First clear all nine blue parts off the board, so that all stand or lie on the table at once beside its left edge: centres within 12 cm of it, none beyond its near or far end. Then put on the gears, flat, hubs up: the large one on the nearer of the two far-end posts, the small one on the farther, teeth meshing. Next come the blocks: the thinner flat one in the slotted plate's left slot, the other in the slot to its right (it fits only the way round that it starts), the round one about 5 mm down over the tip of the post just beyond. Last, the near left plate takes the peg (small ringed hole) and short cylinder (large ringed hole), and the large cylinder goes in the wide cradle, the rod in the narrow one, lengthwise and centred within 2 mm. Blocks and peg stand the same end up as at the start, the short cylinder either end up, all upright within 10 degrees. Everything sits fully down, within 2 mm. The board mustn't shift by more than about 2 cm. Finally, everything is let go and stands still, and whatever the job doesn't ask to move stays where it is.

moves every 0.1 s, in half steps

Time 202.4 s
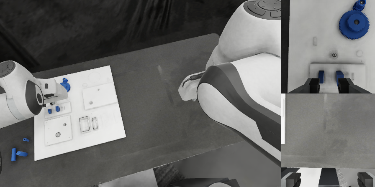C564 R549623308502600497596499530078e583535200 L396683324499600503596500527025e431553245

L436484459495504496500
L436492464495504496500
L436492470497504497500
L427492473497504497500
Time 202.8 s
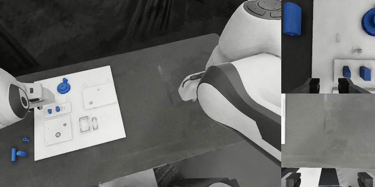C564 R549623308502600497596499530078e583535200 L385682319498600502596501528025e427552243

L442494478497504495500
L436498478496506494500
L431502479496506494500
L420506480496506494500
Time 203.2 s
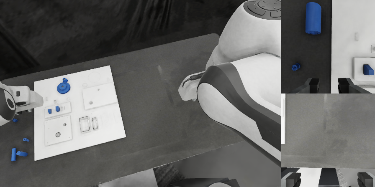C564 R549623308502600497596499530078e583535200 L374681315498600502596501527025e423553241

L416514480497504495500
L422518482497504495500
L436520485498504493500
L456518492498504493500
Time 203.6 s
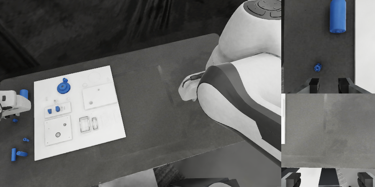C564 R549623308502600497596499530078e583535200 L362683311498600502596502527025e417556241

L472520497498504493500
L480522502498504493500
L485522501498504493500
L487520502498504493500
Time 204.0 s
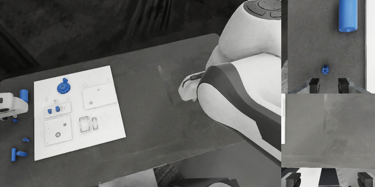C564 R549623308502600497596499530078e583535200 L358686311498600501596502527025e415558242

L487518500500504494500
L489512501500504494500
L494514500500502494500
L497516503500502494500
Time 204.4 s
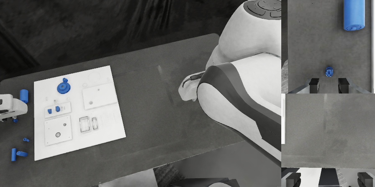C564 R549623308502600497596499530078e583535200 L356688310498600501596502527025e414560243

L499518504500502494500
L501514504500502494500
L501508504502502494500
L501504504
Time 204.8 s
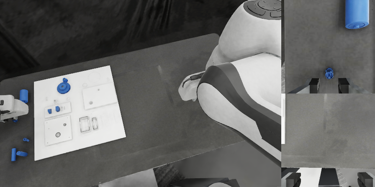C564 R549623308502600497596499530078e583535200 L356690310499600500596501527025e413561244

L501500504
L501500504
hold
hold
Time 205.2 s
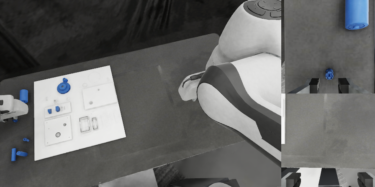C564 R549623308502600497596499530078e583535200 L356690310499600501596500526025e413562244

hold
L501510503
L501518504
L499520504
